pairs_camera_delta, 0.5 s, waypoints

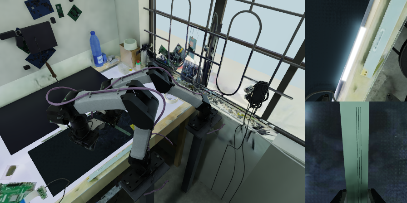R -206 124 1073, 0 73 69, 55 -58 60, 14. L -265 185 822, 0 73 68, 90 29 -32, 39. Camera 856, 0 -73 -69

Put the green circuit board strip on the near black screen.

R: position x=-4 y=+9 z=+3 rotation rx=-0.5 ry=+0.1 rz=+0.0 grip=+16 | L: position x=+0 y=+0 z=+0 grip=+1
